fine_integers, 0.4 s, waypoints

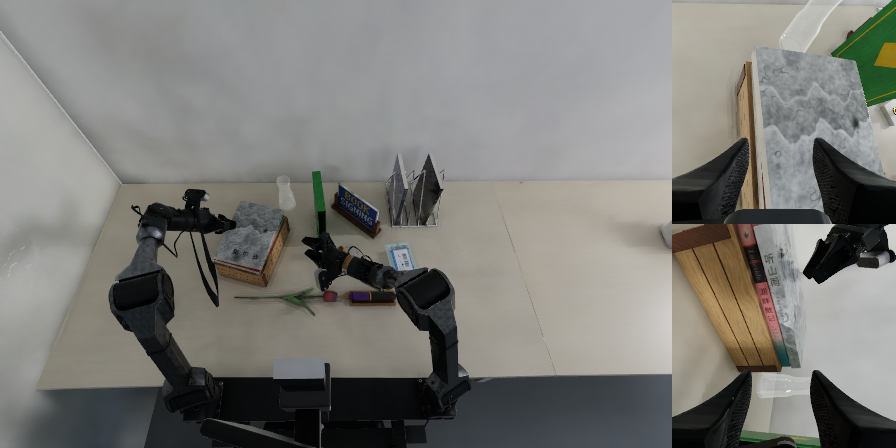R 388 39 131, 53 82 -23, 28 9 96, 46. L 460 289 150, 41 -51 -76, -37 -85 37, 51. Camera -100 -24 1043, 53 -2 -85, -2 -100 1
38817,3890,13071,8479,21298,17769,4639,45996,28934,14997,25433,-3755,6972,5086

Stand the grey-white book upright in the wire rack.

38075,7694,10804,4757,21474,18294,4752,46031,28981,14978,25426,-3824,7011,5036
